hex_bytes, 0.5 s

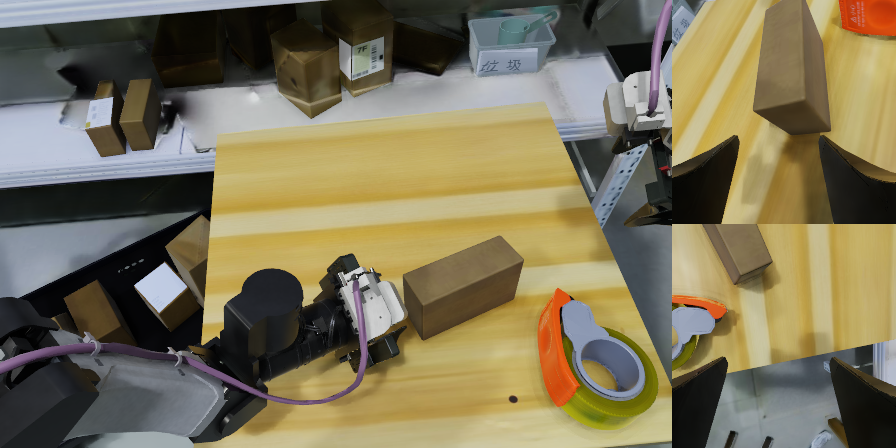R 292 480 393, -62 75 24, 4 -27 96, 86. L 27 612 324, 84 24 49, 39 35 -85, 68. Camera 794, -5 81 59, 100 6 0

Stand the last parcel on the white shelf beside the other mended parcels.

7FB7EE7F680780A80D00282B8187CF7AE8C04C8004
